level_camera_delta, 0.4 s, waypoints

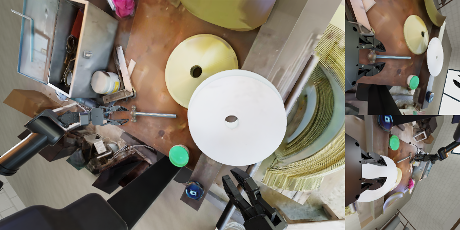R -9 466 -231, -63 47 62, 50 -38 78, 40. L -513 598 -81, 63 78 -2, -1 -2 -100, 39. Camera 707, -39 91 -11, 92 40 0

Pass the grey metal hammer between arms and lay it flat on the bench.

done
